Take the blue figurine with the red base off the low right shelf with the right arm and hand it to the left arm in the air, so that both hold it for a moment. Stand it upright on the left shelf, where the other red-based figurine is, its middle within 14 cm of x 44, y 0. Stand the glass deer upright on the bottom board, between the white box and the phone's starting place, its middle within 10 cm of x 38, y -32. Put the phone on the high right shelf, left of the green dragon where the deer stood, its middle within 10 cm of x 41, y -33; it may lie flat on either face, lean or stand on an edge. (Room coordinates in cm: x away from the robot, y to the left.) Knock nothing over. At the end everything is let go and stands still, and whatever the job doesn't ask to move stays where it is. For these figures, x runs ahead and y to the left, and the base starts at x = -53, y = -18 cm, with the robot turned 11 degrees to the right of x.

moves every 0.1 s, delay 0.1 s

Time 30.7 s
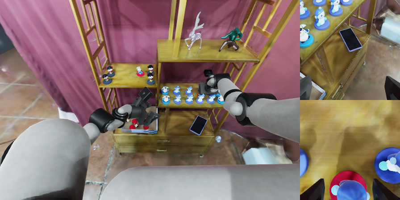C544 R585641415499579562600500503048e569567309 L506618354576546545552498415073e427591255

R505504497500500499472
R503504498500501499484
R501504498500501500488
R500505498500500500488
R500505497499500500488
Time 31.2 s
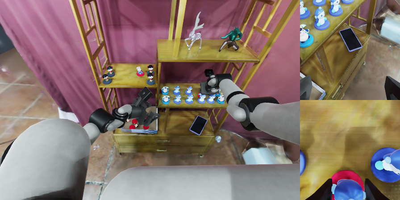C544 R586640415500578563600499502032e571569308 L506618354576546545552498415073e427591255

R500504498
R500504498
R499504499
R499503499
R501504498e502504498
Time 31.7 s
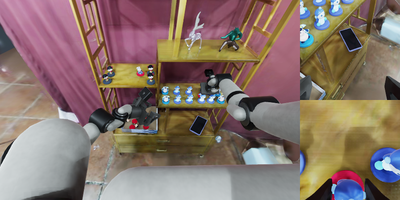C544 R586640416500578563600498502032e571569308 L506618354576546545552498415073e427591255

R500503498
R500503498
R500503498
R500503498
R500503498
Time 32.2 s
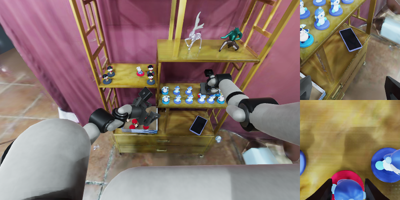C544 R586641415500578563600498502032e571570307 L506618354576546545552498415073e427591255

R501500499
R500498499
R500492498501500501490
R500485499503499501490
R502488501
R503489505
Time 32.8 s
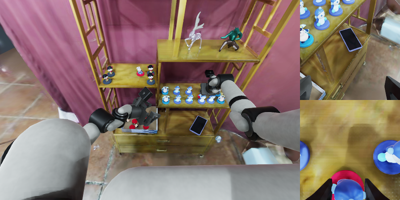C544 R586640413498578562600501502032e574574304 L506618354576546545552498415073e427591255

R499490507
R498489508
R499489508
R498491506
R499493505
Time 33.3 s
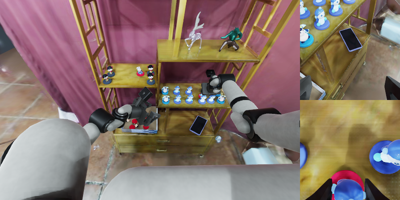C544 R586639413499578563600500502032e575575303 L506618354576546545552498415073e427591255

R499497502
hold
hold
hold
hold
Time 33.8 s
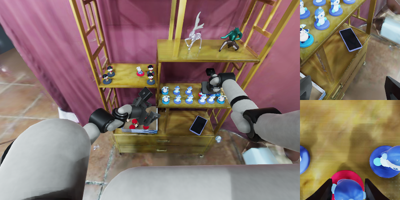C544 R586638414498577563600500502032e576577302 L506618354576546545552498415073e427591255

R500490500503500499490
R499478501507500499490
R501473496512500500490
R503477488513501500490
R503483477514501500490
R503483472515501500490
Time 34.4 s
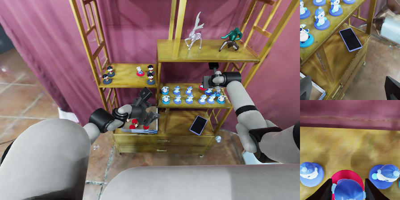C544 R584622412498561579600499503032e581587291 L506618354576546545552498415073e427591255

R499490467509498500490
R495498463501495500490
R495501464498494500490
R494500465499493500490
R491502464498493500490
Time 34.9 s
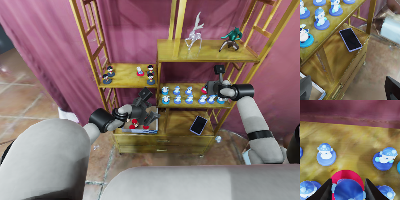C544 R581616396491554584599499512032e587598273 L506618354576546545552498415073e427591255

R490506463497493499490
R485504468497492499490
R479503472496490499490
R479501477497491499490
R475501483496490498490
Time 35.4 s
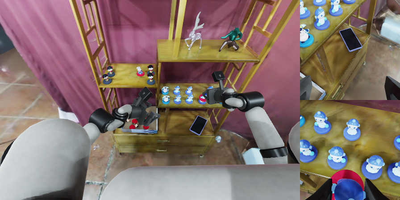C544 R572616381480558579596498526032e592599263 L506618354576546545552498415073e427591255

R470502486495489497490
R468501488496488497490
R469495491497488497490
R469498491496488497490
R468497492496489497490
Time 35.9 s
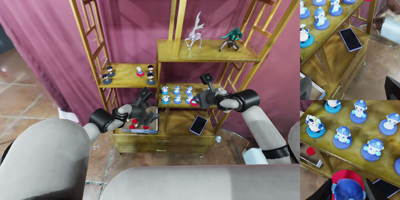C544 R555617374467565568589497546032e596596264 L506618354576546545552498415073e427591255

R470497492497489497490
R468496492497488497490
R471497492497489497490
R471496493497489497490
R470496492497489496490e504483521
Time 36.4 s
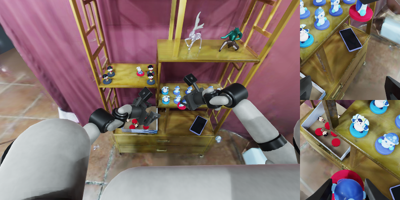C544 R538616369457571556577497563032e597591271 L506618354576546545552498415073e427591255

R471497493497489496490e503483521
R476498495497491496490
R478498495497492497490
R478498496498493498490
R483497498498494499490
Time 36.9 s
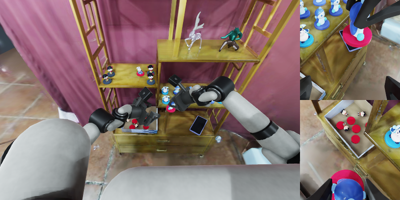C544 R523615364452576544565498576032e597585279 L506618354576546545552498415073e427591255

R490499499499496499490e500490511
R492499500499497499490e501490510
R492499500499497499490
R493499501
R493499500500498499490
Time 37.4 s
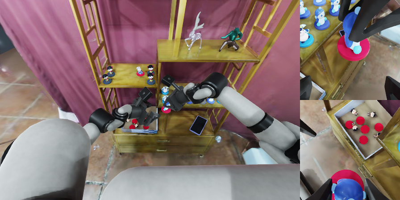C544 R519615363450577539560498580032e596581284 L506618354576546545552498415073e427591255

R493501498499497499490
R494500499499497499490
R494500500
R496501501
R500501501e501495504
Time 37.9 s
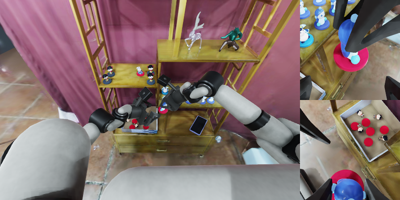C544 R515614361449578536557499582032e595580285 L506618354576546545552498415073e427591255

R502501502e502494503
R502500503
R502501503
R501501502
hold
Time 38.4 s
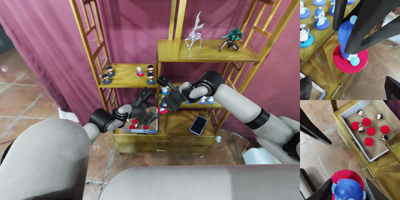C544 R515615361449578536557499582032e596579286 L506618354576546545552498415073e428591255

L508503504
L515505507500501500500
L511503506
L507502507500500500491
L509504507500500500491
L511506506500501500495e505500512
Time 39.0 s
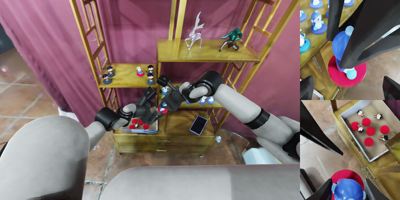C544 R515615361449578536557499582032e596579286 L512619357577546544551498414064e430592258

L508504505e502498510
L505502507
L505502506
L507504504
L506504505
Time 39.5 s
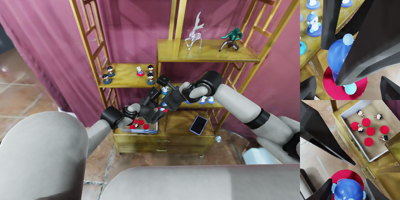C544 R515615361449578536557499582032e596579286 L515621358577546543550497414063e432593262

L506504505
L503502504501499501469
L501501502501499501469
L500500501501500500482
L501502500500501500490
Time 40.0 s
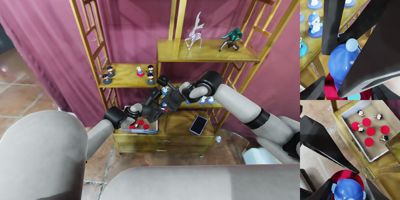C544 R515615361449578536557499582032e596579286 L516622360576546545551498414044e433593263

L501502500500500500490
L501500500500501500490
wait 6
R500501500499499500514
R500501500499499500512
R500501500500500500509
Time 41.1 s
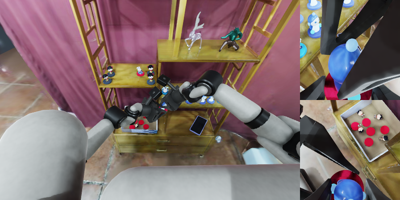C544 R515614362449578536557499582042e596579286 L516622359577546544550498414044e433593263

R499501498
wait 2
R506491495
R513480490
R520472493502502501509
R523472498503504502509
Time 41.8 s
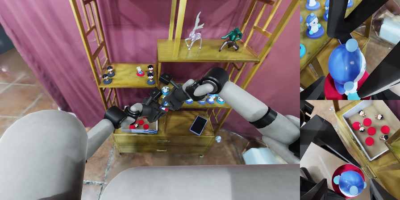C544 R519607360448577538557498582046e599577284 L516622359577546544550498414044e433593263

R523476498503504503506e519488489
R522477502504506505509e520488487 L494498500500496500490
R525474510507508506509 L488494499500493500490
R523474512508508507505 L485491498500493500490
R521477509507508507509 L479492498499491500490
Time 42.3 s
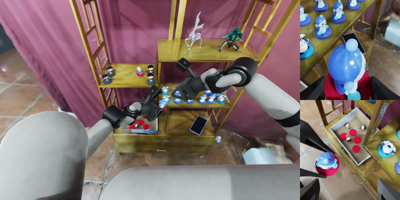C544 R530592363446567550566497575059e607574278 L513618360574546550556499417044e432593261

R521477509507508507509 L472489501499488500490
R521475510507508507506e509499487 L471488501500487500490e487494488
R521475510507507508509e508499488 L476492503499487500490e491495493
R522475511507508507509 L478495507499487501490
R521476511507508507505 L479494509500487500490
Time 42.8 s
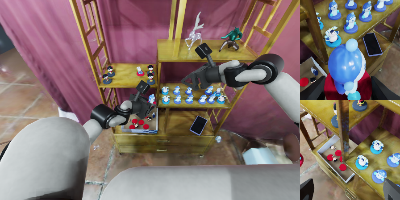C544 R542579369447553566576497564074e610575273 L499613362560547565574499432044e429592256

R518477514507507507507 L480493511500487499490
R518474519507508507507 L480494513499487499490
R517475520506509507500 L479493514499487499490e504503504
R517475525506509505505 L480493514500487499490e504503505
R514474528506508503500 L479493515500487501490
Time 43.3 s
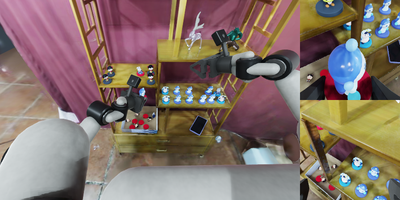C544 R550568377451540578585500553082e608578273 L489609368544546577587498451044e432595256

R513474530506509502500 L478492516500487501490
R507483520504506502500 L486494511500492500490
R507483520504506502500 L487495512500491499490e516512504
R511481526505507502500 L483496515500489499490e523515505
R513477530506508503500e482503522 L480494518501487500490
